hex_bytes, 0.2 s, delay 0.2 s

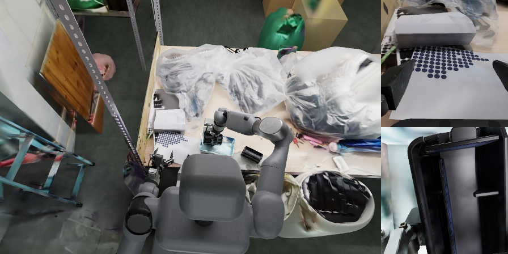R 165 1261 656, -9 100 -2, 7 3 100, 51. L -132 1162 552, 20 28 94, 98 2 -22, 88. Camera 1282, 1 85 52, 100 -2 0

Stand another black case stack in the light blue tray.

81C7FB6447F28098005DA800800800800800800000
